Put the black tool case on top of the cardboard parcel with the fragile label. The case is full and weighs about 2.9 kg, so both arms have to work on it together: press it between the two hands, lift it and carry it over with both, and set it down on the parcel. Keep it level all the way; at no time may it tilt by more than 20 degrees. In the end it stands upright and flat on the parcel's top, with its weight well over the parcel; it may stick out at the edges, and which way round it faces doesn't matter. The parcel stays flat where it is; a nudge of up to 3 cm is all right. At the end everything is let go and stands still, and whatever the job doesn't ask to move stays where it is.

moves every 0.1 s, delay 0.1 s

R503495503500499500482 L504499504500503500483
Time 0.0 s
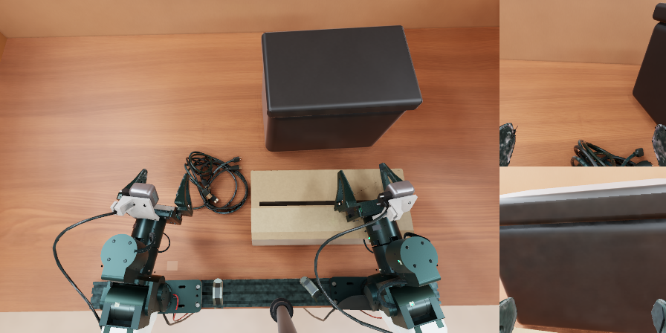C571 R552648297480501598598510519087 L451653297517509598598490484087

R507491507500498500482 L508498508500506500483
R512481513500496499473 L515498514499512501473
R512469516501491499481 L522499518498517501481
R505464513502489499490 L522500514497517502490
R502459512504485499481 L525497514498520502481
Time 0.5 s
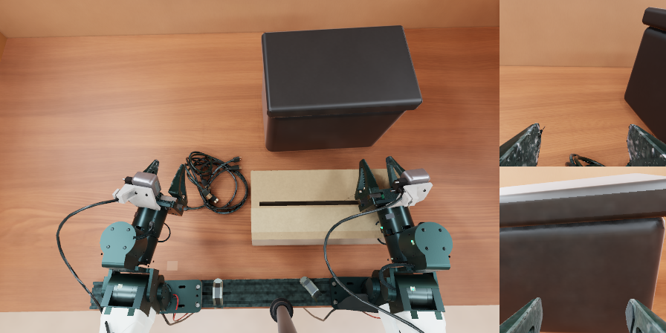C571 R562647303485506599598512514052 L455654303527512595596489474053

R504457514505483498482 L526482516503522501482
R504461512505486498490 L523481515504519501490
R504462513506484497481 L525480516504521501481
R509460515507484497482 L526478519506522501482
R510464513506486497490 L522478518506519501490
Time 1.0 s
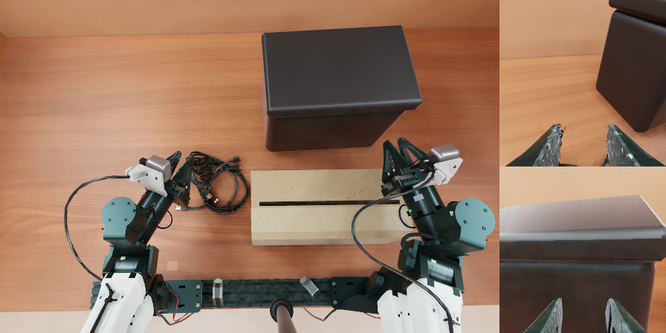C571 R569637310473504596596513526018 L463653310548513587588488453018

R510466514506485497482 L523481517506520501482
R514465516506485497482 L524480518507521501482
R513466514507487496494 L520480518507518501494
R514473516506486497500 L521482518507519501500
R517473519507485497500 L522482520508521500500
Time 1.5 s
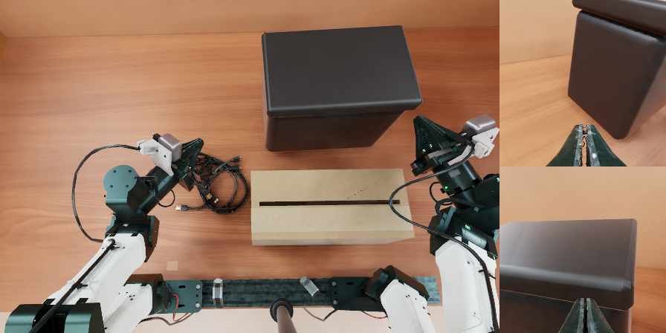C571 R576630318461501592591511539000 L471652316566512574575487436000

R517476517505488498500 L519483518508518500500
R517482519504487499500 L521485517507520500500
R519484523505486498500 L523486518507521500500
R518487521503488499500 L520486517507519500500
R516495523502488499500 L521487516508520500500
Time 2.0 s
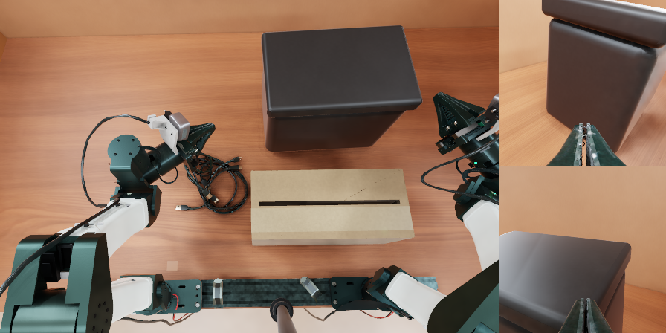C571 R586627328448497586585509552000 L477651325580509559560487421000

R515497526504486498500 L524486517508522499500
R514499524503489499500 L522487514508519500500
R511508524500489500500 L524488513507521499500
R509510526501488499500 L525488515508523499500
R507508524502490498500 L522491514506520499500
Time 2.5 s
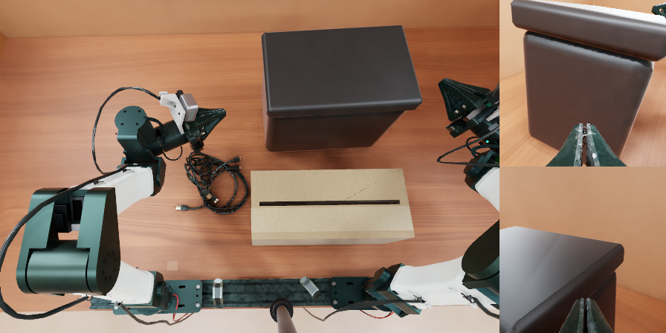C571 R593632339436495577576505564000 L485649334592505539539490409000

R502515524500490500500 L522491513506520499500
R497516525502489499500 L523491513506521499500
R496515524501490499500 L521492513505519500500
R495517521498491501500 L519494510504518500500
R493510518500493499500 L517492508506517499500
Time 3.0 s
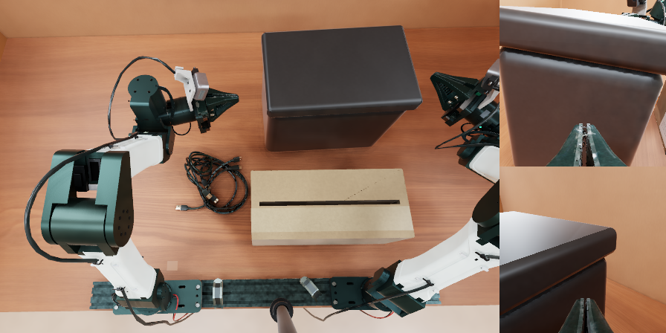C571 R592641347428495569569504572000 L491648340598503520520491402000

R493508517501494499500 L516493508506515499500
R494507515501494499500 L514496506504513499500
R496506513501495499500 L512495504504511500500
R496504511501496499500 L511495504503510500500
R496500509502497499500 L509494502504508500500
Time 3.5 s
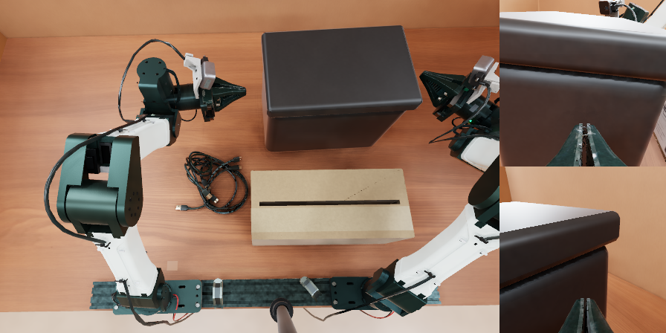C571 R591645351424495565565504576000 L494647343600502509509492401000

R496500509502497498500 L509496503505507499500
R496501510 L509497503505507499500
R496502511502497499500 L509498505503508500500
R496502510504497498500 L509497504502508500500
R497502509 L508494503505506499500
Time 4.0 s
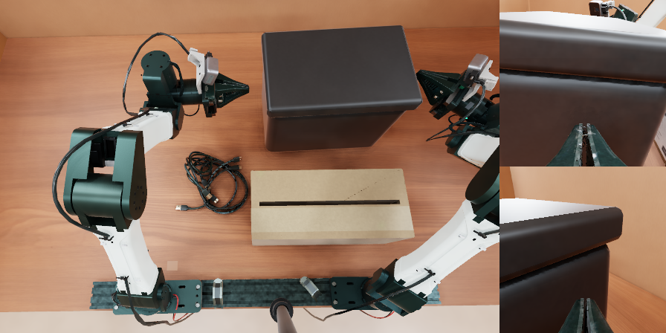C571 R589647353422495563563502578000 L496647345600501503503494400000

R498500507 L507496501505505499500
R498496506 L506498500501504500500
R499495506 L505498501501503500500
R499496505 L505496501503503500500
R499496505 L505494501505503500500
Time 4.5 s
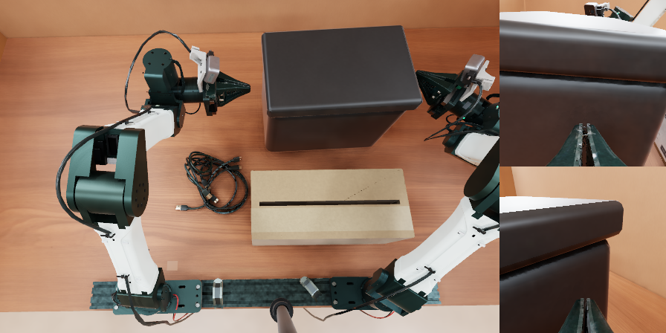C571 R589647353422495562562503578000 L497647345600501501502494400000

R499498504 L504496500504503500500
R499500503 L502499500503502500500
hold
L500502500
hold
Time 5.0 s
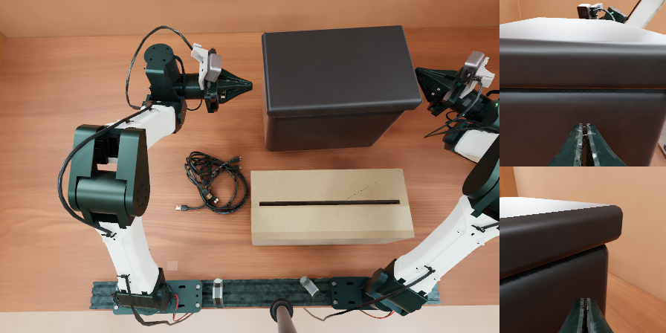C571 R589647354421495562562502579000 L497646345600501499499498400000

hold
hold
hold
R491501499500499500500 L507502499499501500500
R483502497500497500500 L514503498499503500500
R477503497500496500500 L520504499499505500500
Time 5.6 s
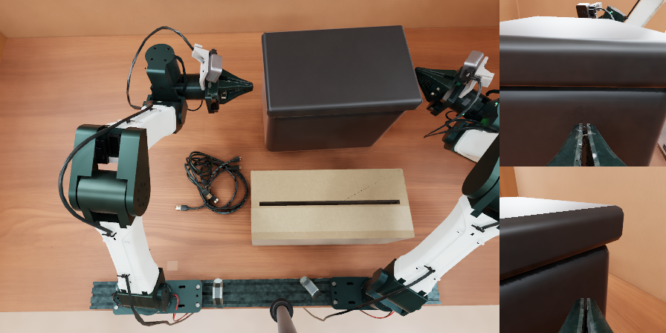C571 R586647355420495560560502580000 L500647344600501497497497400000

R476504495499496500500 L521503501499505500500
R477504493499495499500 L518501501499504500500
R478500491500494498500 L515498499
R484490490502495497500 L509492499
R485484490502494497500 L509487499500500500500
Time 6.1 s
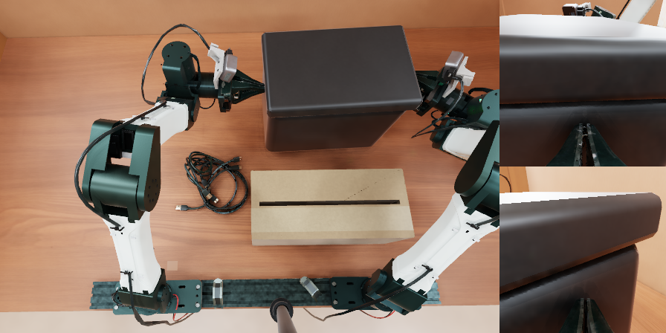C571 R581649355418496556556504583000 L505648344600501492492497400000

R486478490503495497500 L509482499
R487473492504496497500 L509476498503500499500
R489469493505497497500 L508472498506500499500
R490465494507498496500 L508468498507500498500
R490463494508499496500 L508465497509500498500
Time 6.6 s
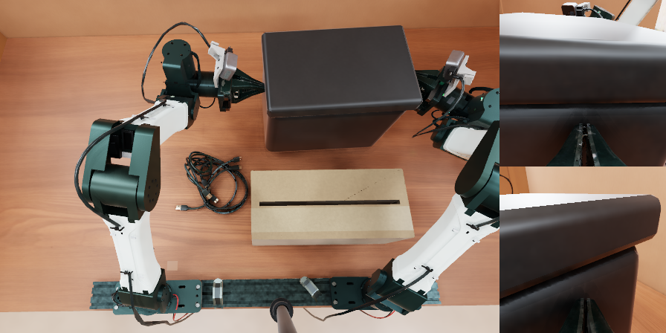C571 R581648355418496556556505583000 L505647344600501491491496400000

R490461495510500496500 L508463497509500498500
R490467495509499496500 L508467497507500499500
R490473495507498497500 L508468496507500499500
R491481495504498498500 L507474496507499499500
R491486495501497498500 L507477496507499499500
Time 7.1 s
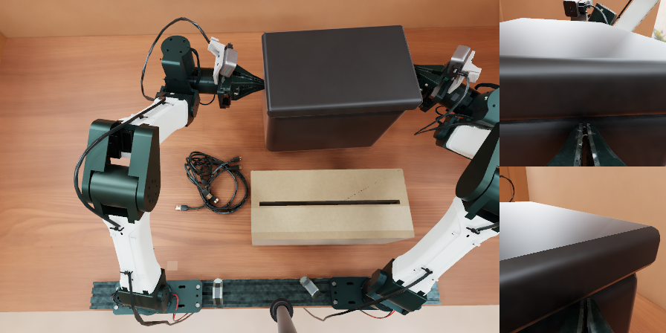C571 R580644354418494557557500582000 L505645345600501491491496401000

R491489495501497498500 L507480496506499499500
R491491494502497498500 L507483496504499499500
R491493493502496498500 L506486496503499499500
R491495493501496498500 L506489497
R491496493500496498500 L506491497
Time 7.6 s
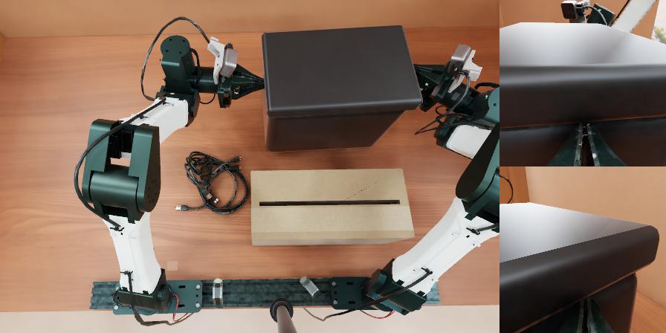C571 R580644355418495557557501582000 L505644345600501490490499400000

R492495494500497498500 L505492497
R492495494501497498500 L505492497
R491492492503497497500 L505492497
R491491492503497497500 L505492497
R491491492503497497500 L505492497
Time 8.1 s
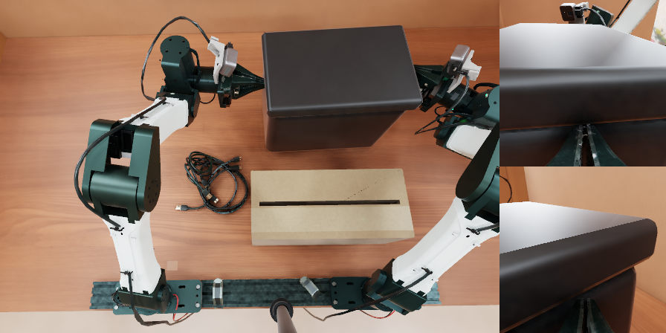C571 R580645355418495557557503582000 L505644345600500490490499400000

R491492492502497498500 L505493497
R491493493502496498500 L505493497
R492495494501496499500 L505493497
R492496495500496499500 L504493497
R492496496499496499500 L504493497
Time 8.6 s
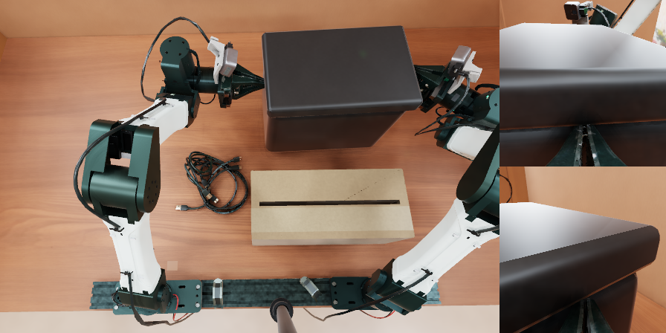C571 R580644354418495557557501582000 L505644345600500492492498400000

R492496497500496499500 L504493498
R492496497500496499500 L504493497
R492496497501497499500 L504494498
R492496497501497498500 L504494498
R492496497501497498500 L504493498
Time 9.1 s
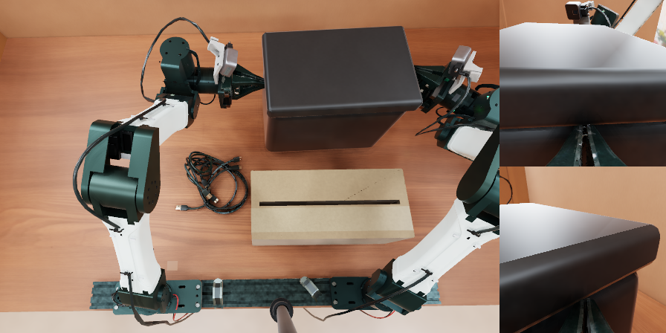C571 R580644354418495557557502582000 L505644345600500492492497400000

R492496497502497498500 L504493498
R493496497502497498500 L504494497
R493496497501497499500 L504493498
R493496497501497499500 L504494498
R493496498501497499500 L504493498
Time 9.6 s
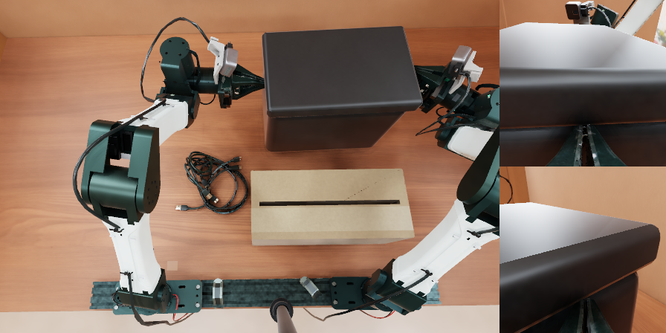C571 R580644354418495557557502582000 L505644345600500492492497400000

R492496498501497499500 L504493497
R492496499502497498500 L504494497
R490491499503496498500 L506488497503500500500
R488486499504495497500 L509483497505500499500
R486482500506495496500 L510477497509500498500
